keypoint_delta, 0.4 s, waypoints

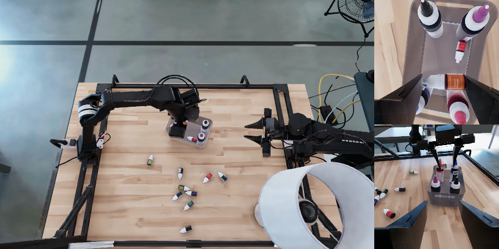R 242 817 338, -93 34 17, 18 0 98, 37. L -6 884 413, 27 96 6, -18 11 -98, 49. Camera 1006, 0 91 41, 100 0 0

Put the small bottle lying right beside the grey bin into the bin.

R500500500499499496501500504 L548572494491503525490500498
